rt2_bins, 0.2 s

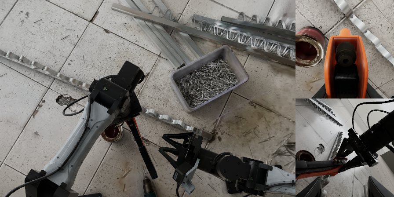R 149 -14 241, 50 86 -10, 58 -24 78, 52. L 263 83 170, -4 -11 -99, 26 -96 10, 30. Camera 109 42 1049, 21 -3 -98, -15 -99 0

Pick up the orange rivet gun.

0 126 124 128 133 151 111 122 132 126 127 133 130 145 255
